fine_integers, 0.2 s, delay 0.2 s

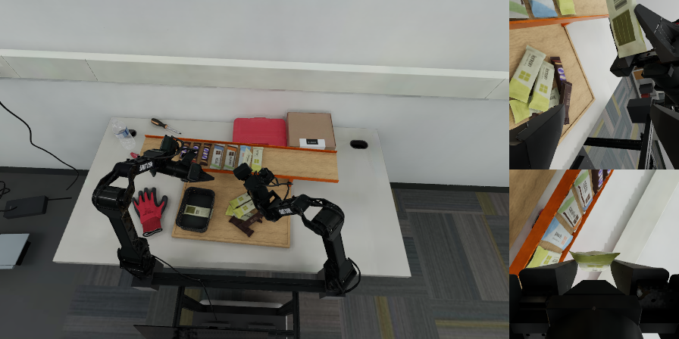R 380 11 279, 88 39 -28, 7 47 88, 44. L 324 148 281, 0 -89 -45, -36 -42 83, 65. Camera -164 -39 1213, 51 1 -86, 7 -100 3
37981,1141,27856,7222,18727,10626,4372,32386,14793,28115,20091,-3693,2343,6493

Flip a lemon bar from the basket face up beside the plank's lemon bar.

40829,-2053,25768,5429,20080,7701,2912,31438,16568,24216,21532,-6788,3652,6552
